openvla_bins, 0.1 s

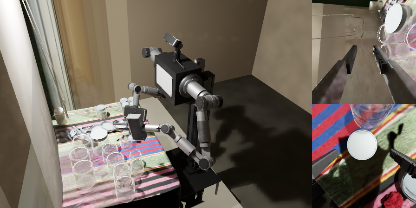R -163 192 1972, -11 96 25, -94 -18 27, 92. L -234 133 1621, -93 -1 38, 19 84 50, 29. Base. Head 0 52. Camera 1335, 0 -83 -56

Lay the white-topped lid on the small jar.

127 145 131 128 128 128 254 128 128 128 128 128 128 75 128 128 128 128 128
